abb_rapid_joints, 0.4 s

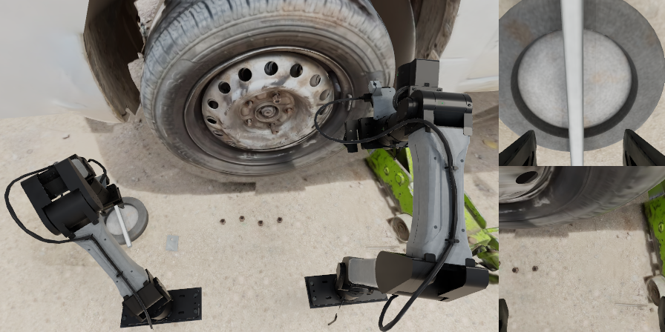R joints -13 77 99 -84 -7 -12, 276 -293 465, 48 1 -88, 1 -100 -1, 98. L joints 32 128 81 -45 0 9, 327 457 106, -2 -2 -100, 40 -91 1, 56. Camera -103 7 993, 53 -3 -85, -9 -100 -2
T_ROB_R: MoveAbsJ [-12.7,77.2,99.0,-84.1,-6.6,-11.7], vmax, fine, tool0;
T_ROB_R: g_MoveTo 98.2;
T_ROB_L: MoveAbsJ [32.4,127.6,81.4,-45.4,0.2,8.5], vmax, fine, tool0;
T_ROB_L: g_MoveTo 56.5;

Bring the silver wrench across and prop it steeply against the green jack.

T_ROB_L: MoveAbsJ [32.8,132.6,78.1,-36.0,0.0,8.9], vmax, fine, tool0;
T_ROB_L: g_MoveTo 55.3;
